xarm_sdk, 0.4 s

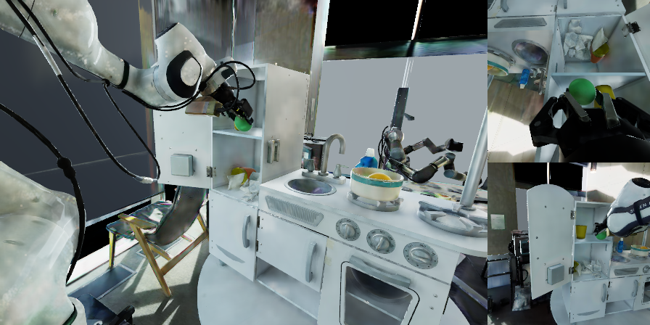R 593 8 652, 75 -22 -62, 27 96 -2, 62. Camera -84 -362 699, 85 46 -24, 48 -87 3
arm.set_servo_cartesian([592.7, 8.2, 652.2, -178.5, 51.8, 165.7])
arm.set_gripper_position(587)

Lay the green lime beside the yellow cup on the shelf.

arm.set_servo_cartesian([644.8, -6.7, 655.2, -179.9, 51.3, 164.6])
arm.set_gripper_position(213)
